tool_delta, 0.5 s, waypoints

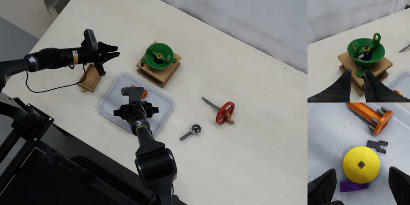R -64 1251 376, -2 94 34, 100 0 7, 65. L -139 1101 550, 87 39 30, 32 1 -95, 17. Camera 1307, 0 95 31, 100 0 0

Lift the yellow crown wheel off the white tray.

R500500500500500500501 L501510496496501502501
